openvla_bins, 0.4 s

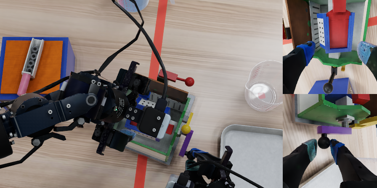R 99 121 872, -34 -52 79, 28 -85 -44, 19. L -6 39 831, 40 18 90, -36 93 -3, 64. Camera 913, 0 -33 -94

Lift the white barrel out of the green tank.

128 128 128 128 128 128 46 128 127 128 128 128 128 180
